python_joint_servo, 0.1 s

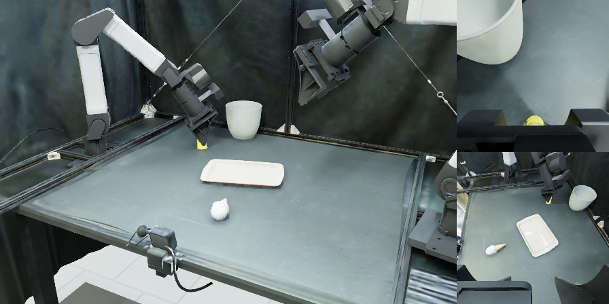R joints 0 71 71 -42 1 0, 49 -164 261, 12 73 -67, 99 -16 0, 74. L joints 33 88 45 -14 -1 -1, 226 253 25, 38 -39 -84, -72 -70 -1, 29. Camera -835 -453 495, 81 46 -37, 50 -87 0
right.servo_j([-0.004, 1.245, 1.246, -0.738, 0.016, 0.005])
right.gripper.move(0.074)
left.servo_j([0.580, 1.541, 0.793, -0.247, -0.015, -0.011])
left.gripper.move(0.029)

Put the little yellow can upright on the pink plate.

left.servo_j([0.577, 1.538, 0.799, -0.256, -0.016, -0.015])
left.gripper.move(0.000)
